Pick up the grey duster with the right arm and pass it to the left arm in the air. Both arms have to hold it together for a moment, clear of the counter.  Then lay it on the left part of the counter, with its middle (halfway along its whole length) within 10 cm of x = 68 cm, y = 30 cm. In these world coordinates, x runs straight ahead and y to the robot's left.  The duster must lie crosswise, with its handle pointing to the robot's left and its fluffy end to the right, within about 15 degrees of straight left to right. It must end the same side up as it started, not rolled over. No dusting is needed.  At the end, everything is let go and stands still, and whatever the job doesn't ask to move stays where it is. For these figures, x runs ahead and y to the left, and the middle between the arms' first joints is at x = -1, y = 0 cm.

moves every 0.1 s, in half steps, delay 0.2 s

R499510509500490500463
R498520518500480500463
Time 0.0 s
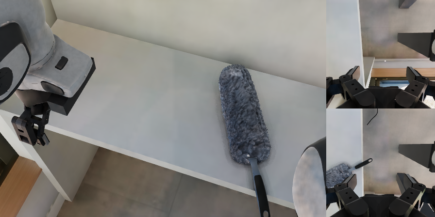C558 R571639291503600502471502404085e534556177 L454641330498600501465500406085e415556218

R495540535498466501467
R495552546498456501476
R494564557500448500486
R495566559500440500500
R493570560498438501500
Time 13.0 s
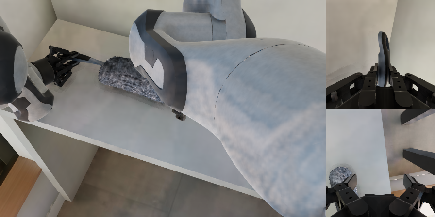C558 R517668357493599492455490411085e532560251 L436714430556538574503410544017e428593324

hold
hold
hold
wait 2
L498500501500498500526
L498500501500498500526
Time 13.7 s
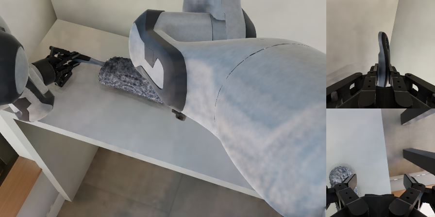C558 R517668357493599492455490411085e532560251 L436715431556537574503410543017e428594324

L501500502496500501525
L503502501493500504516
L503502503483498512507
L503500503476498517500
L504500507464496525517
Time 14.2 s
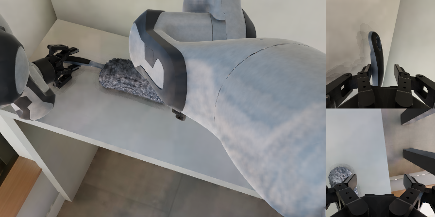C558 R517668357493599492455490411085e532560251 L435715431554541573504412547043e429593324

L503504509457496529517
L503506509452494533539
L503504508450494534530
L494500502455496530522
L492492496460496526512
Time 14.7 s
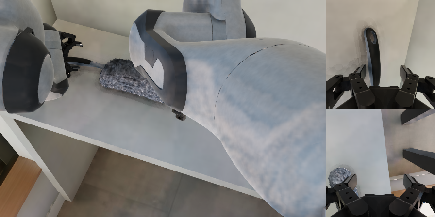C558 R517668357493599492455490411085e532560251 L437715433537575555520436574068e440591321

L490462491471496520500
L495440485481498513500
L489422474491500505500
L485418467493500504500
L490428470
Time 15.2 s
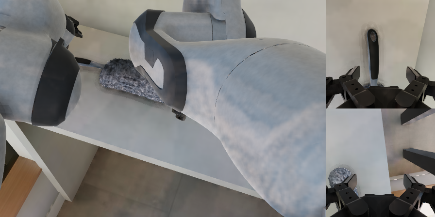C558 R517668357493599492455490411085e532560251 L436706432521591535526461588085e449588317

L495442474
L496466482
L495478487
L497492492
L501498496
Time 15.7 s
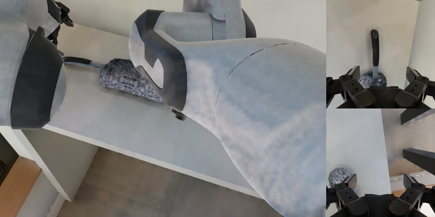C558 R517668357493599492455490411085e532560251 L433691427520592533527462589085e448577309

hold
hold
hold
hold
hold
hold
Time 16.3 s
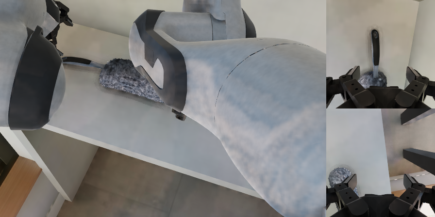C558 R517668357493599492455490411085e532560251 L433690426520592533527463589085e448576308

hold
hold
hold
hold
hold
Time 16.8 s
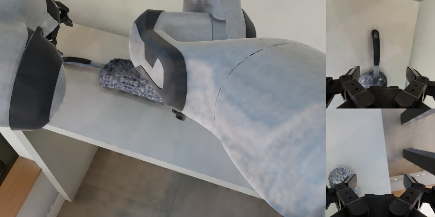C558 R517668357493599492455490411085e532560251 L433690426520592533527463589085e448576308

hold
hold
hold
hold
hold
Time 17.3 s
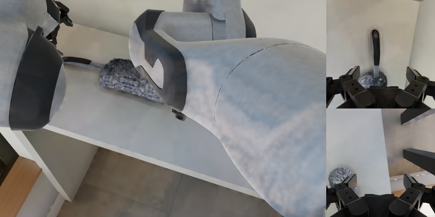C558 R517668357493599492455490411085e532560251 L433690426520592533527463589085e448576308

hold
hold
hold
hold
hold
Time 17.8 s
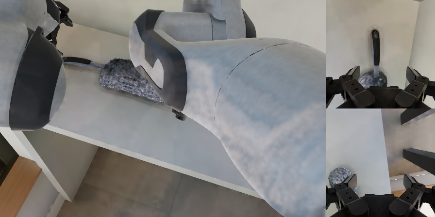C558 R517668357493599492455490411085e532560251 L433690426520593533527463589085e448576308

done
